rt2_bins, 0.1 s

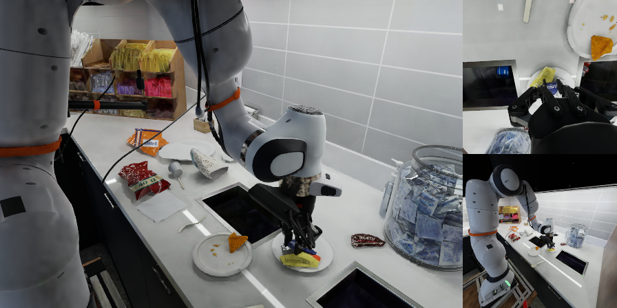R 491 -35 51, 0 -2 -100, 1 100 -2, 32. Camera 57 -417 574, 50 75 -44, 83 -55 0

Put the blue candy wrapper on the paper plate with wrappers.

0 128 128 126 128 128 128 255
